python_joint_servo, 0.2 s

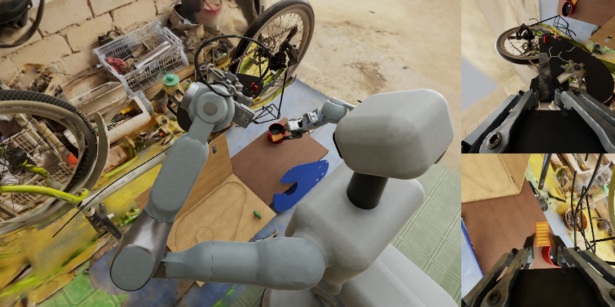R joints -77 33 32 109 0 -19 -48, 445 -298 309, 51 39 -77, 84 -40 36, 28. L joints -37 -42 25 -113 -1 -4 72, 470 -7 820, 55 -64 -54, 2 65 -76, 16. Camera -18 423 1436, 41 -36 -84, -67 -74 0
right.servo_j([-1.338, 0.577, 0.550, 1.900, 0.008, -0.335, -0.831])
right.gripper.move(0.028)
left.servo_j([-0.640, -0.735, 0.430, -1.967, -0.011, -0.065, 1.265])
left.gripper.move(0.016)

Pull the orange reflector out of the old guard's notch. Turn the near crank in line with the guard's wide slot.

right.servo_j([-1.218, 0.602, 0.442, 1.813, 0.008, -0.388, -0.890])
right.gripper.move(0.000)
left.servo_j([-0.661, -0.689, 0.431, -1.967, -0.023, -0.111, 1.299])
left.gripper.move(0.000)
